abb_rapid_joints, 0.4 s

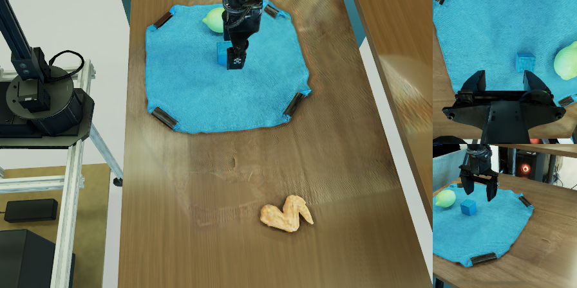R joints 10 7 11 1 71 6, 314 55 69, 0 1 -100, -6 100 1, 55. Camera 285 -350 530, 0 45 -89, 100 -1 -1
MoveAbsJ [10.1,6.6,10.9,0.8,71.0,6.1], vmax, fine, tool0;
g_MoveTo 54.9;

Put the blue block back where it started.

MoveAbsJ [15.8,6.5,12.7,0.1,69.0,12.5], vmax, fine, tool0;
g_MoveTo 56.0;
